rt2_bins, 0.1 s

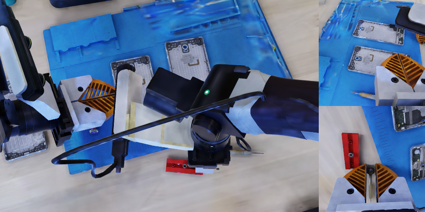R 182 -61 13, -1 -2 -100, 95 -30 0, 14. L 295 80 93, 11 -92 -38, -99 -12 1, 0. Camera 28 71 771, 32 -9 -94, -27 -96 0

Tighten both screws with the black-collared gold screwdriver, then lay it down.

0 128 127 132 128 128 128 225 128 128 128 128 128 128 255
